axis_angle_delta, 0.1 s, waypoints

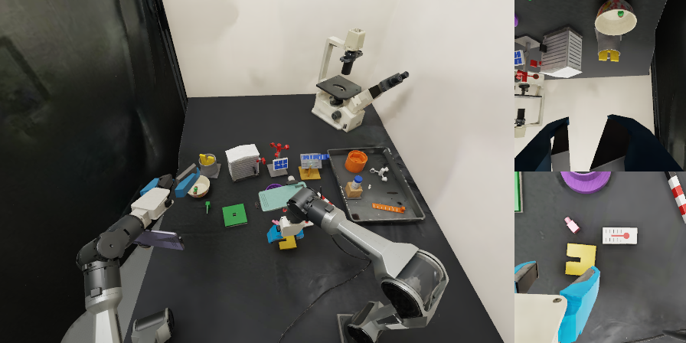R 269 -91 66, 20 9 -98, 18 -98 -5, 85. L 332 257 271, 87 -16 -47, 18 98 -1, 83. Camera -112 -6 858, 66 1 -75, 1 -100 -1

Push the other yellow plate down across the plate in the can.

right position: -1.0 -1.4 -0.6; rotation: -0.65 0.57 -0.51 3.1; gripper: 8.5
left position: -0.1 0.0 -0.2; rotation: -0.39 0.89 -0.23 0.9; gripper: 8.5
